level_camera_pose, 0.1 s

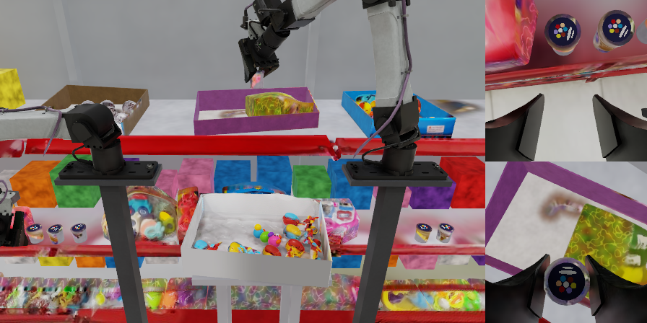R 32 247 1100, -41 63 66, 85 -1 53, 45. L -693 695 880, 10 62 78, 99 0 -13, 60. Camera 763, 0 44 90, 100 0 0
R508562525459563566585499553045 L327674470510562578599500487060

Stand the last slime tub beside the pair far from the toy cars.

R518554521455557569584500554034 L325670471511561579599500486060
